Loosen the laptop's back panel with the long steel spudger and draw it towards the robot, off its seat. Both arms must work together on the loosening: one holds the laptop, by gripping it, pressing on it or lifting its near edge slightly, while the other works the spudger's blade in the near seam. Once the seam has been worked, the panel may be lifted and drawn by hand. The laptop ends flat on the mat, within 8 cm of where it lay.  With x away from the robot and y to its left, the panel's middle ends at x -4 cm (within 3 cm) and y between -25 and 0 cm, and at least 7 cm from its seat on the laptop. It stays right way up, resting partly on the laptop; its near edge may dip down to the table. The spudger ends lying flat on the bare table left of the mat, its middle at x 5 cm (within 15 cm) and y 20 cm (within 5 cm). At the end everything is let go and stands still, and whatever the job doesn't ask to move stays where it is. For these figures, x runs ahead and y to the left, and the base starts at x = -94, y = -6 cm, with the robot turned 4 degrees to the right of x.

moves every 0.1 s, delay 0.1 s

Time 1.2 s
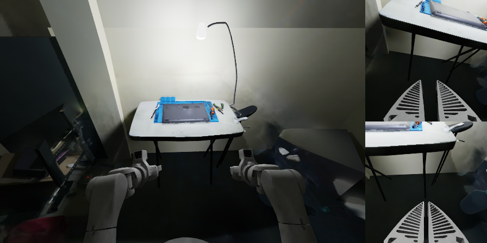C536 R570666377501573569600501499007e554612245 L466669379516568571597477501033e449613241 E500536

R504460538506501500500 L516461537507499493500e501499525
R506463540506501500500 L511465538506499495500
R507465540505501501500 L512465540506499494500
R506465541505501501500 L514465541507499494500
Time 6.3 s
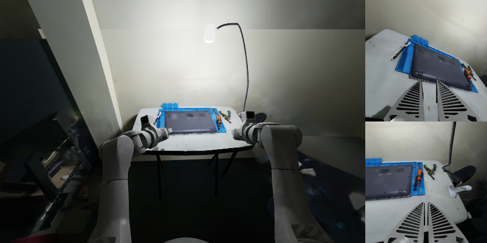C536 R575628407502560580600502496007e556598269 L480631410525551583591459497033e451601262 E500536

B521506500
B521506500
B521506500
B521505500
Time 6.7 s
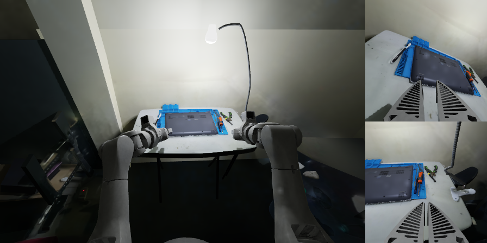C536 R572633407501560580600502498007e554603269 L476636410524551583591459498033e449606261 E500536

B521505500
B521505500
B521506500
B521506500
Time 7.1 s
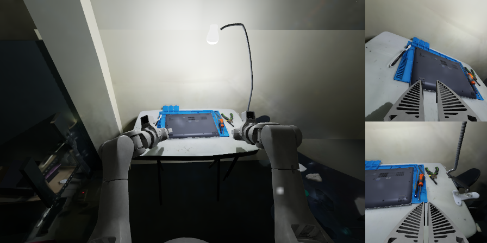C536 R571632409501560580600502498007e554602271 L476635412524551583591459498033e449605263 E500536

B521506500
B521506500
B521506500
B521506500
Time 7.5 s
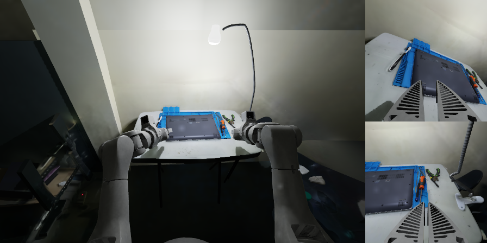C536 R573634409501560580600502497007e555604270 L477637411524551583591459498033e450607262 E500536

B521506500
B520506500
B520506500
B520506500
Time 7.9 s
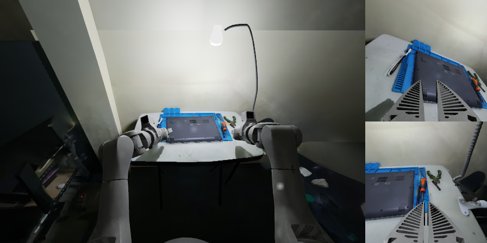C536 R574632410500560580600502498007e556603271 L478635412524551583591459498033e451606263 E500536

B521506500
B521506500
B521506500
B521506500
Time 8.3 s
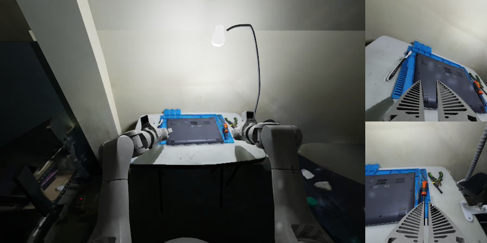C536 R573633410500560580600502498007e556604271 L477636412524551583591459499033e451607263 E500536

B521506500
B521506500
B521506500
B521505500
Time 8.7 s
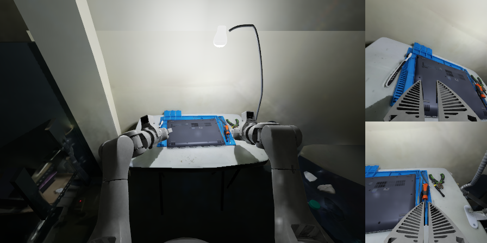C536 R573634412501560580600502497007e555604274 L477637415525551583591459498033e450607266 E500536

B521505500
B521505500
B521506500
B521506500
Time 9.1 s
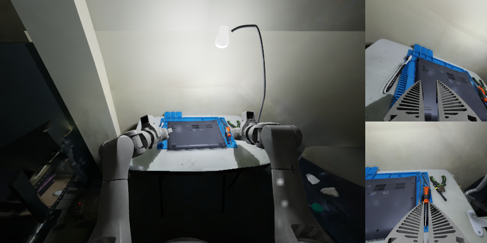C537 R574632411500560580600502498007e558603272 L479635413524551583591459499033e453606263 E500536

B521506500
B521506500
B521506500
B521506500
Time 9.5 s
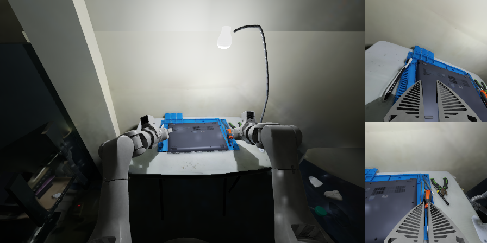C536 R572631408501560580600502497007e554602270 L477634412525550583591459497033e448605263 E500536

B516505500
B511504500
B506502500
hold
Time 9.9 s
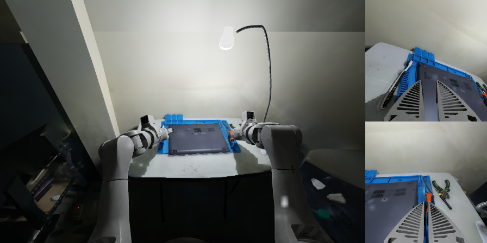C536 R572631409501560580600502497007e555601270 L476634411524550583591459498033e449604262 E500536

hold
hold
R500502506499500500500
R499505511498500500500
R498505514497500500500
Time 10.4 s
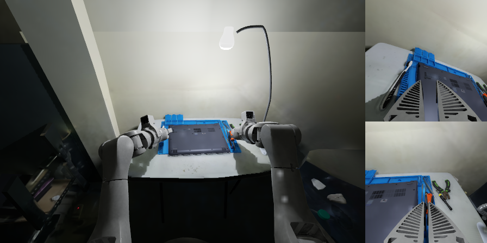C536 R572632410501561579600502497007e555600272 L477634411524550583591459498033e449604262 E500536

R498504515
R497504514498500500500
R497505514497500499500
R497504515
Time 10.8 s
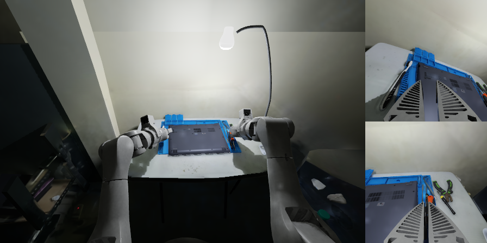C536 R572634416500564577600502497007e554597279 L477634411524550583591459498033e449604262 E500536

R499502511498500500500
R499503510
R498504512498500500500
R498505513497500500500
